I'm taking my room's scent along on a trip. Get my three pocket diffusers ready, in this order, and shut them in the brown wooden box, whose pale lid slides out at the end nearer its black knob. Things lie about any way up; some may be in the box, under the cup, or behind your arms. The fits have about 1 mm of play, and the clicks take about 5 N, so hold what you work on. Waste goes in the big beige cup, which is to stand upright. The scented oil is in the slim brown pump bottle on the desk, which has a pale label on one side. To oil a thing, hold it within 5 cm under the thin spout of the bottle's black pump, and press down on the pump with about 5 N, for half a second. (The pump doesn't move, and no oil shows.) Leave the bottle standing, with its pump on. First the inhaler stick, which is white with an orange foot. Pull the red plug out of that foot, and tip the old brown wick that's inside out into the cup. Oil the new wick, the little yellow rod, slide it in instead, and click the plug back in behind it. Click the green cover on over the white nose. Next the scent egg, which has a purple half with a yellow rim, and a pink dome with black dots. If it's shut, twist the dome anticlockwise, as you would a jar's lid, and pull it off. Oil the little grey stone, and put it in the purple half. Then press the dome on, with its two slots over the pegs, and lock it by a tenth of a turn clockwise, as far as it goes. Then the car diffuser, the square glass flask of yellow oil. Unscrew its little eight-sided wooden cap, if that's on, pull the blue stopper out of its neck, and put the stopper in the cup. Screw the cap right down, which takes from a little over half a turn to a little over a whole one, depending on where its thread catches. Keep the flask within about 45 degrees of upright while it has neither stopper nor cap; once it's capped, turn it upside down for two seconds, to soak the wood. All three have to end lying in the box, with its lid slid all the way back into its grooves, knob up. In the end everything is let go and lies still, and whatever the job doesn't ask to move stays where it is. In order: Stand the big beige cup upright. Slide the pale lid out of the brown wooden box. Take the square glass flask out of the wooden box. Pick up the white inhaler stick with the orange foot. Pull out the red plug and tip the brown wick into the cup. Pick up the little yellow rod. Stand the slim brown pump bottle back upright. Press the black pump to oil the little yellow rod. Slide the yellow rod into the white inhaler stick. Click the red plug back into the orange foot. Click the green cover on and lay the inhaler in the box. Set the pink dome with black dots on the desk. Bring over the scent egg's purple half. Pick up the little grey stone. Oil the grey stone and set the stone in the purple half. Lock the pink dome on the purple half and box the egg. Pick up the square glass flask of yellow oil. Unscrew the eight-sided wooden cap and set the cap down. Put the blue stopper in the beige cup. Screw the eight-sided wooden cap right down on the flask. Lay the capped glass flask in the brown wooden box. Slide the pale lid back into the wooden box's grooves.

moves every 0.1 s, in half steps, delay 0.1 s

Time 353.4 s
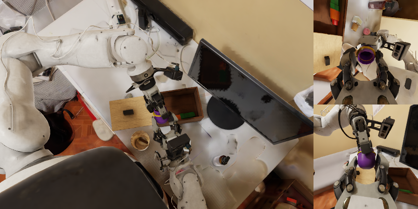C574 R494706306465474590589521540054e523699172 L497706303537571440542430442055e395661336

hold
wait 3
L500500500500500500518
L500500500500500500518
L500500500500500500516
hold
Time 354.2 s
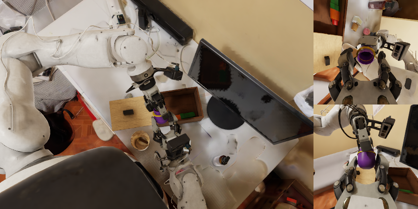C574 R494706306465474590589521540054e523699172 L497706303537571440542430442070e395660336

hold
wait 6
L496492507
L491482514
L488478520
L490478521
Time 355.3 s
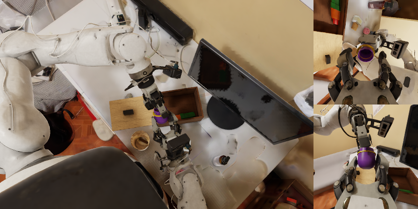C574 R494706306465474590589521540054e524699172 L496704304537571440542430443072e394659337

L491486514
L491490517501498501500
L485492522501498504500
L484492527501498504500
L488494520e491474505
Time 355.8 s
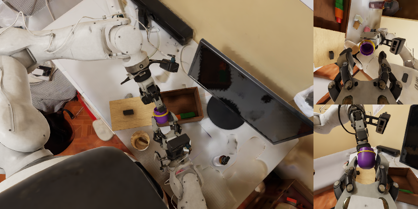C574 R494706306465474590589521540054e524699172 L493701308536572440543430442072e392656337

L487504518503496506471e491476505
L484516521505494511471
L484520521504494513481
L484520521503494511500
L485518519503494509500
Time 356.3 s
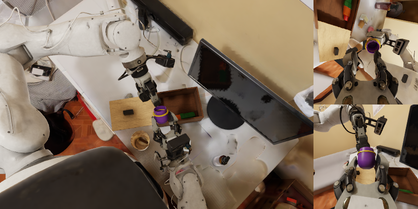C574 R494706306465474590589521540054e524699172 L490703313533575443550435443044e390653338

L485520517504496510500
L484526515503494511500
L487526515503494511500
L485526517503494511500
L486526514503494511500e501488504
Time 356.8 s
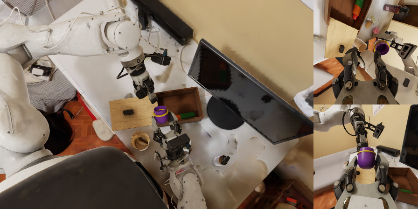C574 R494706306465474590589521540054e524699172 L487708317529580447558441443044e390652338

L486526514503494511500e503488506
L490516513503496509500
L490516513504496507500
L488520514504496510500
L485526517503496511500
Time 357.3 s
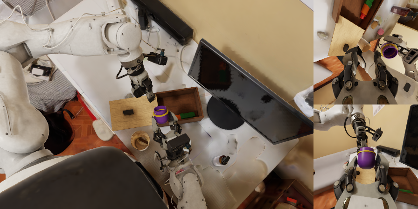C574 R494706306465474590589521540054e524699172 L484713320525583450564447444044e391651338

L487526515503494511500
L486526514503494511500
L487524512503494511500
L491516508501496507500
L491516508501498507500e504490504
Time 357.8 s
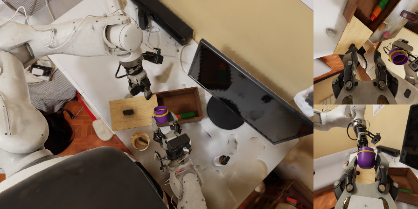C574 R494706306465474590589521540054e524699172 L481718323520586453571455446044e392651339

L488522514503496509500e507490504
L485524519505494511500
L484524518504494513500
L486524514503494511500
L487526512503494511500
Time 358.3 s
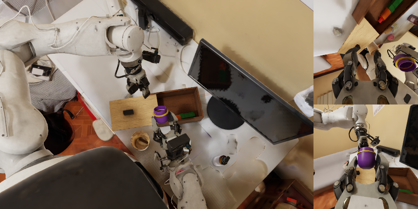C574 R494706306465474590589521540054e524699172 L478723327514589456577462448044e393651339

L491518508501496507500
L491516508501498507500
L490520513503496509500
L487524512503494511500e510494504
L486524514503494511500e511492506
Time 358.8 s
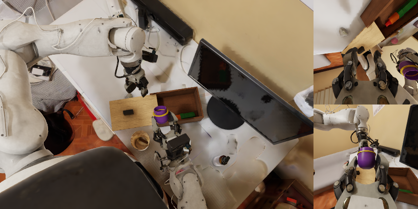C574 R494706306465474590589521540054e524699172 L475728330509591459581469450044e395652340

L485524517504494510500
L487526515504494510500
L491518508503498509500
L491516508503498509500
L490520513503496509500
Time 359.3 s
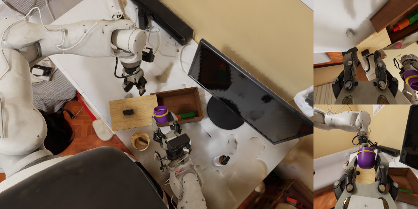C574 R494706306465474590589521540054e524699172 L472734333503592462585477453044e397651340

L487524515503494511500
L486524514503494511500e515494505
L487522512501494510500e514492506
L488520514503496509500
L491518511503496509500
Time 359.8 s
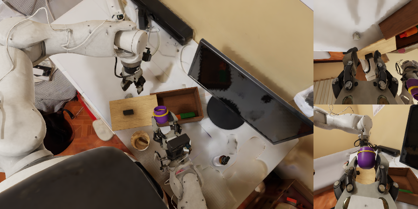C574 R494706306465474590589521540054e524699172 L469739336497593464589486456044e400651341

L491516508503496509500
L491514508501496507500
L491514508503498506500
L493514507503498506500
L494512506500498506500e513490505
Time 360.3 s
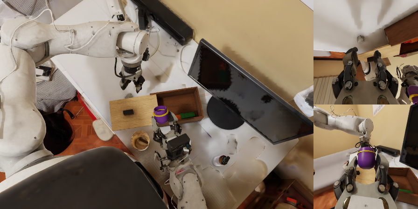C574 R494706306465474590589521540054e524699172 L468742339493594466591492459044e402652341

L494510506500498506500e514488506
L493508510
L496508507503498503500
L496510504501498504500
L494510503501498504500
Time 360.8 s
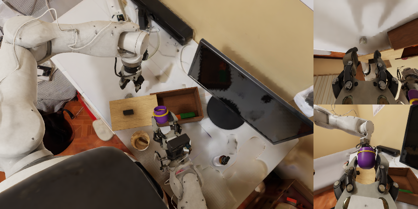C574 R494706306465474590589521540054e524699172 L466744340490594466592495460044e404651342

L494510506501498504500
L494510506501498504500e511492503
L493510504501498504500e513490505
L494508508501498504500
L496508507501498504500
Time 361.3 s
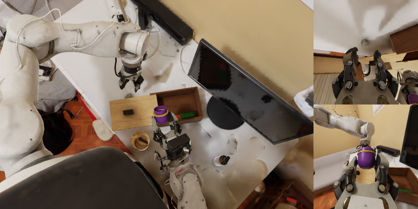C574 R494706306465474590589521540054e524699172 L465746341488594467592498462044e405650342

L496508504
L496506501
L497504500
hold
hold
L497502500
L497502500
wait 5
L497512494
L497520491500502503500
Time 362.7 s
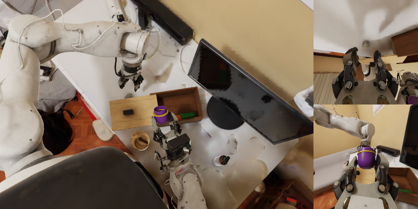C574 R494706306465474590589521540054e524699172 L465748342487594467593500462044e406650342

L497516491
L499516493
L497518494500502500500
L497518491
L499516493
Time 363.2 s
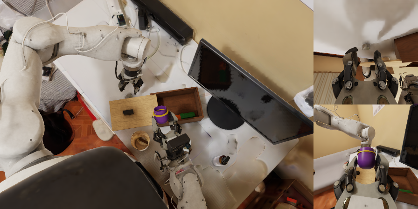C574 R494706306465474590589521540054e524699172 L464752340485593467592501461044e408652342

L500514494
L500512494
L499512496e507496502
L499512496e507496502
L500508500
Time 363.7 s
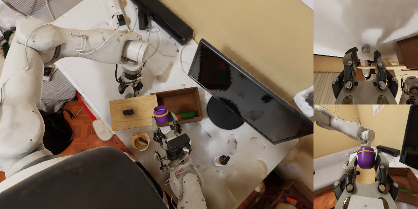C574 R494706306465474590589521540054e524699172 L463756338485593467592501461044e409653342

L501506499
L500508497
L500508497
L500508497
L500508497
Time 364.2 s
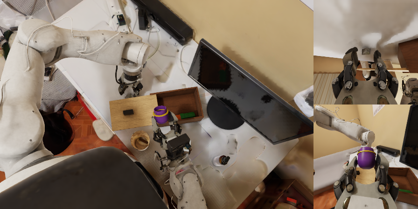C574 R494706306465474590589521540054e524699172 L463757338485593467592501460044e409654341

L499508496
L500510497
L500510497
L502510496
L500508494
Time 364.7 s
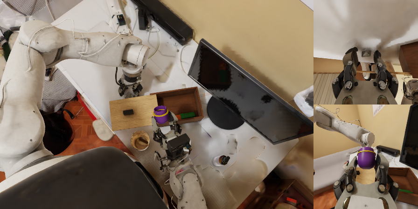C574 R494706306465474590589521540054e524699172 L463760337485593467592501460044e410655341

L500504497499500499460
L501502499499500499460
L501500501500500500469
L500500500500500500473
L501500499500500500473
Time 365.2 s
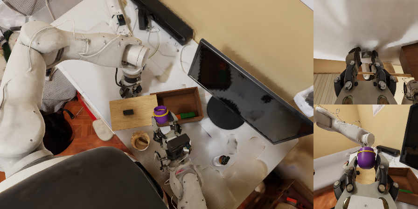C574 R494706306465474590589521540054e524699172 L463761337485593467592501460029e410655341

L503500500500500500472
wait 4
R511500495496502501490 L501488501
R521500488491504503490 L500476500
R527498485490504504490 L500466500
R517498489494502503490 L500474503
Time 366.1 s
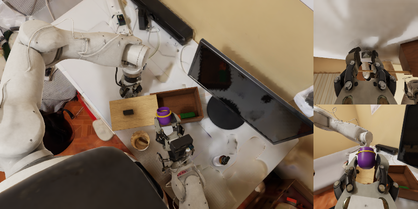C574 R497706304467478592589524538054e525698170 L463758337485593467592501460029e409654341

R517498489494504503490 L504478504500498497490
R520498486491504503490 L507478504499496499490
R524498485490504504490 L510474504497494497490
R524498485490506504490 L511474506499494496490
R524498485490504504490 L508474506499494496490
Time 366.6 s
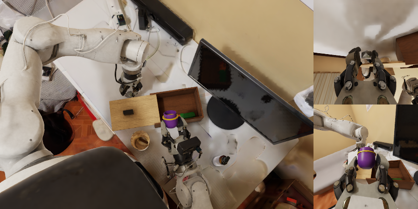C574 R503706301471484594590529532054e527696164 L464753337487593466593499462029e407652342

R523498484490504504490 L510474504499494496490
R521498488493504501490 L507476504499494499490
R519498488494504503490 L511480506497492497490
R523500486490504504490 L515482507497490494490
R524500485490504504490 L515484510497488494490
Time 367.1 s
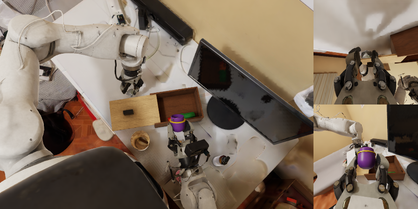C574 R509706298475491596590534526054e529693159 L466748338491593464594497467029e406650342

R524496485491504503490 L514486512497488494490
R524498485490504504490 L513486510497488494490
R526498484490504504490 L511486512497488494490
R521498488491504503490e498494483 L510488510499490496490
R520496489493504501490e498496483 L511490509497490497490
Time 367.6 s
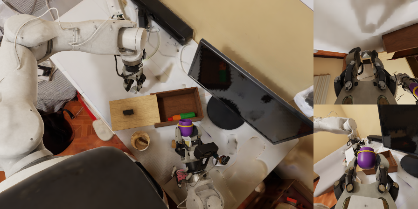C574 R515707294479499598590540520054e531690154 L470745340499592461597491476029e404650342

R520498486491504503490 L513488507496488496490e497488503
R526500484490504504490 L513486507497488494490e497486503
R526498484490504504490 L513484510499488496490
R526498486491506503490 L514484509497488494490
R526496486491506503490 L515486507497490494490
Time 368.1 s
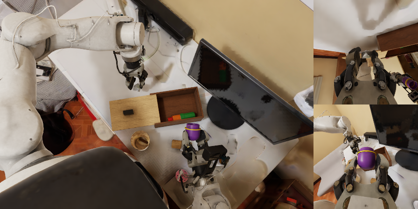C574 R522707291483507598589544512054e531687150 L473742341506591458598487486029e403648342

R519496488491504503490 L510490507499490496490
R521496488491502503490 L513490502499490496490
R523496486491502503490 L514488497496490496490
R529496486491504503490 L517488495496490496490
R526496486491506503490 L516490496497488494490
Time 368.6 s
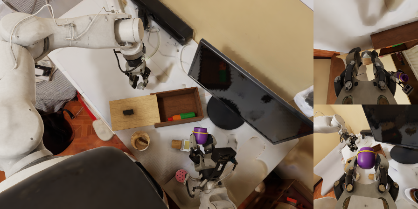C574 R527707287486515598588547505054e533684147 L478739342514589457598483495029e402648342

R526498486490506501490 L517488495497488494490
R523498486489504503490 L516488493496490496490e496488501
R520496489491502503490 L514490495497492497490e500486503
R521494488494504503490 L514490495499492496490
R524496488491504503490 L519488488497490494490
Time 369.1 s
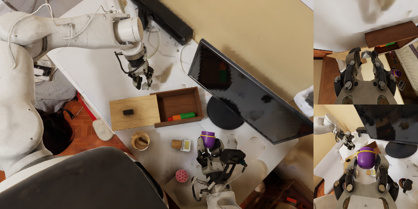C574 R534708284489524597587550497054e535680144 L482737340521588457598479505029e402647342

R526498486490504501490 L519490482497490494490
R526496486491504503490 L519492482496490496490
R526496486491504503490 L519492482496490496490
R527496485491504503490 L519490482497490494490
R521496488491504503490e499496493 L515492483497492497490e496490501
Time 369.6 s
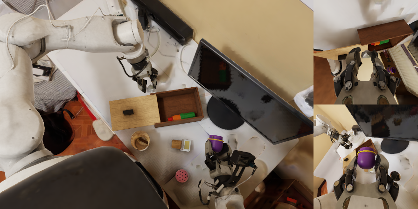C574 R540708280492532595585552490054e536677142 L488735336529585457596474514029e400648342

R520496489493504501490e497498494 L513494485497492497490e500488503
R519496491494504503490 L517492483499492496490
R520500489491504503490 L519490479499492496490
R521500488491504503490 L519492476497492497490
R521496488491504503490 L519494476496492496490
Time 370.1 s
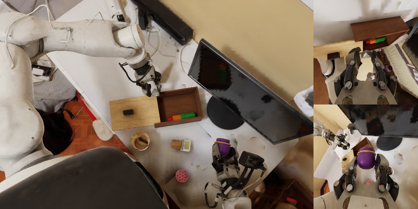C574 R545708277495539592583553482054e537675140 L492734332535584458593472522029e400647342

R521496488491504503490 L519494476497492494490
R523496489493504501490 L519494476497492494490
R521496491493502501490 L517492478496492496490e501492501
R513498493 L517494478497492497490e503490503
R507498499 L517492481499492496490
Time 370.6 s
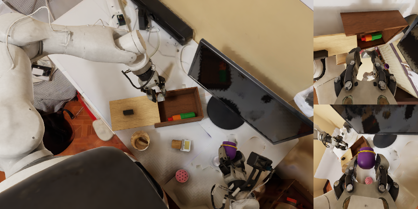C574 R550708274496545589581553477054e538673140 L497733327542581459590469530029e399648342

L519492476499492496490
L518494475497492497490
L518492475496492496490
L520492475497494494490
L520494475497494494490
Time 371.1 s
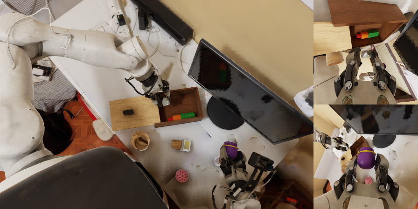C574 R551708274496545589581553476054e538673140 L502731322547579461587467538029e399648342

L522494474496492496490
L510496482497496497490
L512494480497496497490
L516494479497492497490
L519494474497492497490
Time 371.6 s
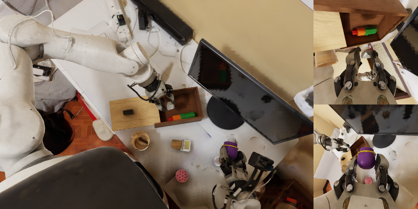C574 R551708274496545589581553476054e538673140 L506730317552577463583465543029e400649342

L518494472496494496490
L518494472496494496490
L518496472496492496490
L519494471497492494490
L518494472497492497490
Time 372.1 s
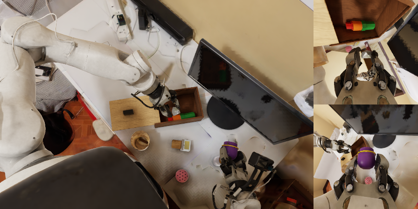C574 R551708274496545589581553476054e538673140 L510730312557574465579463549029e401651341

L518494472497494497490
L518496472496494496490
L516498471496492496490
L513498471497492497490
L515496469497494497490
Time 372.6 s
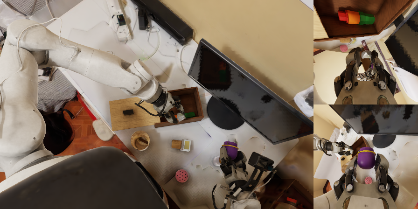C574 R551708274496545589581553476054e538673140 L515729306562572468573462556029e403654341

L515496469496494496490
L516496471496494496490
L515498472497494497490
L513498471497494497490
L512498469496494496490
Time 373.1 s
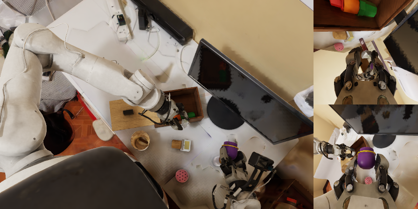C574 R551708274496545589581553476054e538673140 L519729300566569471569461561029e406657340

L512500469496494496490
L512500469497494497490
L511500468497494497490e506528489
L511500468497494497490e505528487
L512500469496492496490
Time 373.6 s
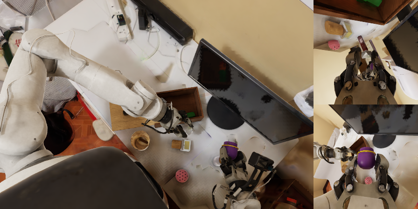C574 R551708274496545589581553476054e538673140 L523729293570567474563460566029e408662338

L513500471497494497490
L511500471497494497490
L509500469497494497490
L508504468497494497490
L509504466497496497490
